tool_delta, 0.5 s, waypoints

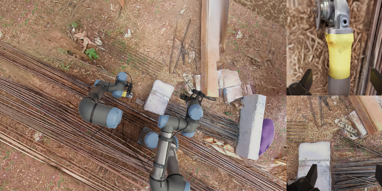R 452 1159 193, 23 88 42, 89 -2 -45, 88. L -39 1591 322, -6 99 -16, -34 -17 -93, 88. Camera 1686, 11 98 17, 99 -11 0

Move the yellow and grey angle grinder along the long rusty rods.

L497501567500500500500
